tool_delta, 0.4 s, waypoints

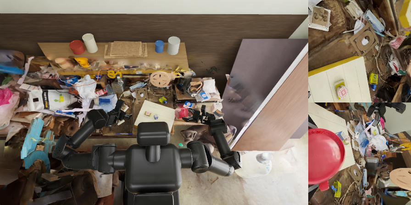R 260 1178 555, -91 24 35, 39 18 90, 82. L -195 1147 558, 39 70 59, 84 0 -55, 106. Camera 1321, 1 87 49, 100 -2 0

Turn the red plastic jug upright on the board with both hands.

R576390540514527487488 L500500500500500500501
